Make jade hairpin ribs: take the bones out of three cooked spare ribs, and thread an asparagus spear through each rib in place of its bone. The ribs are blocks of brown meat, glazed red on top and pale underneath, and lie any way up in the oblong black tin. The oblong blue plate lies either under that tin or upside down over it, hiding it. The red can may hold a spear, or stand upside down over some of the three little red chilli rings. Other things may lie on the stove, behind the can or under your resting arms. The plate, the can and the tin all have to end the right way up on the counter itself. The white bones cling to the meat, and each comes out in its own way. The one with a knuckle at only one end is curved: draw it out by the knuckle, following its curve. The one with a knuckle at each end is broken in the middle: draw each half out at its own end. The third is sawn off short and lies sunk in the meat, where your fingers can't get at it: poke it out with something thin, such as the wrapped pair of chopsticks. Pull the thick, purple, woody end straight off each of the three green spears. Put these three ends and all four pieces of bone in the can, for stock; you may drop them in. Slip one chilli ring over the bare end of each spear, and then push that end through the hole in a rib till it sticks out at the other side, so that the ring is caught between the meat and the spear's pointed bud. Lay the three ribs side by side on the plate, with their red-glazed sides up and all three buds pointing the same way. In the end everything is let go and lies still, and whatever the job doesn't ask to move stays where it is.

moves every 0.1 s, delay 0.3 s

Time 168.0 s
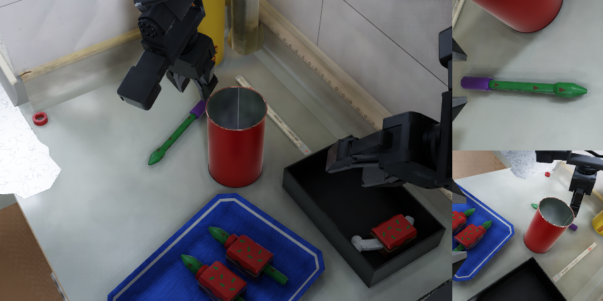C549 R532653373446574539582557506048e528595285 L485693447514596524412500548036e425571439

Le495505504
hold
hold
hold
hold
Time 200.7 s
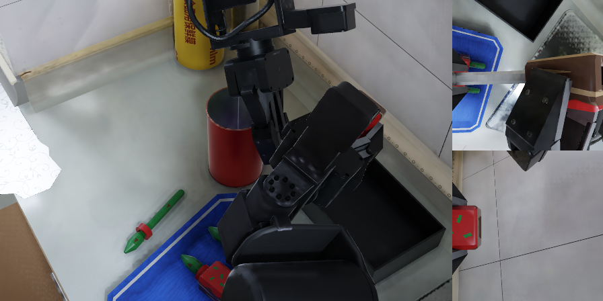C549 R536643384555523580575528440042e520623256 L513662385520577439455452425016e440562424

R505497501495496493490 L491501505505505508490
R504496500497497493490 L496501504506501502490e498502504
R503496499498497492490e499500496 L501500502506497497490e489503513
R501494498496495485490 L504498497507491492490
R500490498496492480490 L505499496511487489490
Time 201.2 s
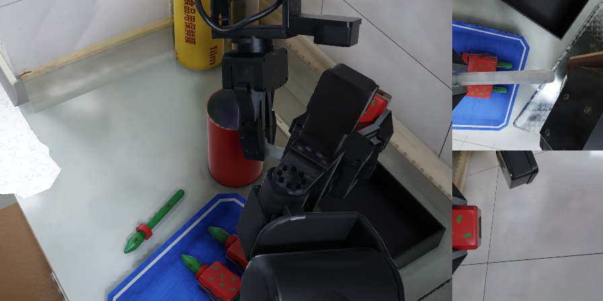C549 R537639385552522583582513445042e521618255 L507664388504584446455454424016e442562421

R498488498496491477490 L504497497513485487490
R499490497495491476490 L504497497514485486490e478494512
R494496496494490476490 L504497501514485486490e482499511
R493500493495491475490 L505497505514485487490
R488508491495491476490 L507497514515484488490
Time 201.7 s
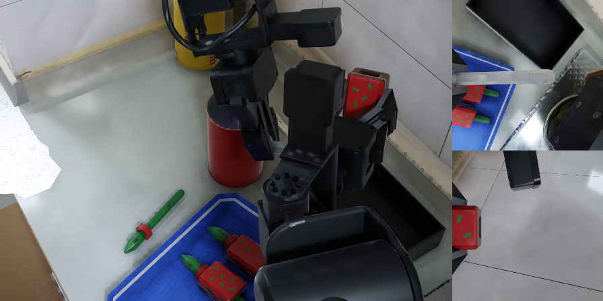C549 R536634385546511588588480457042e520615251 L510664389530590468467478408016e434560427

R485513489494490476490 L508497520515484488490
R481520486494490476490e492504484 L505500526514484488490
R480524484495491476490e491506484 L500503527513484488490e500518511
R475534481494491478490 L491507528512484486490e498527517
R471537479494491478490 L484511527510484485490
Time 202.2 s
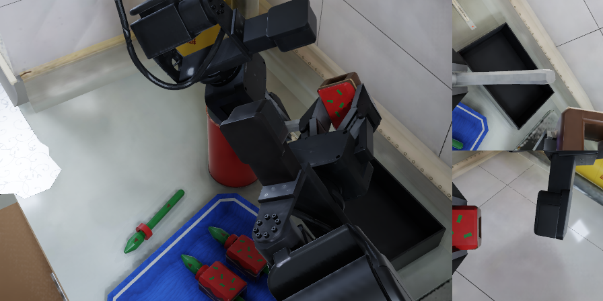C549 R529634382531501595574437477042e519613246 L516662397557582506495510401016e430561430

R467544477494490477490 L474516527508483486490
R464548476494490477490 L471517528508483485490
R467549476494492480490 L471518526506485486490
R470545477494493482490 L473519523505486488490e501543510
R479533483496495487490e492510492 L482514517504490492490
